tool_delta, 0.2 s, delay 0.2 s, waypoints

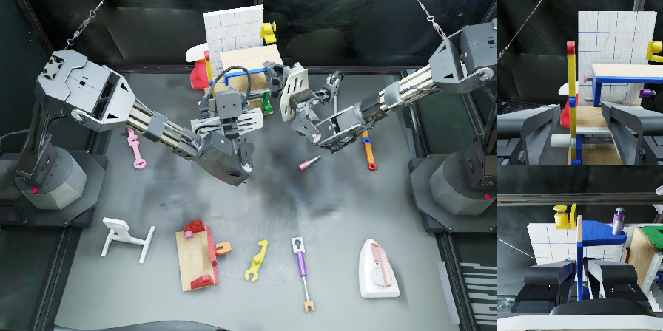R 39 601 652, -45 -4 89, -2 100 3, 6. L -72 629 594, -21 1 98, 98 -1 21, 45. Camera 810, -1 84 54, 100 1 0

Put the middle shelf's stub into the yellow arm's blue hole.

R498505502500500500494 L497500501500501502501
